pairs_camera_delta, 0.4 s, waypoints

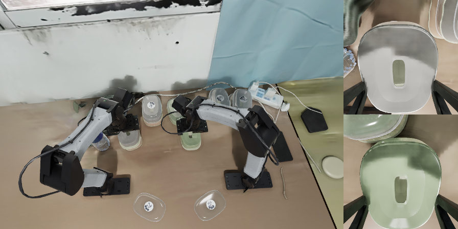R 90 80 986, -1 45 90, 99 -10 6, 88. L -202 67 928, 5 37 93, 98 -21 3, 88. Camera 973, -1 -46 -89

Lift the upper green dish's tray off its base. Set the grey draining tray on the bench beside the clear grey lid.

R: position x=-40 y=-18 z=-35 rotation rx=+3.5 ry=-14.4 rz=-19.6 grip=-6 | L: position x=+30 y=+89 z=-46 rotation rx=+1.6 ry=+11.1 rz=+23.6 grip=-5
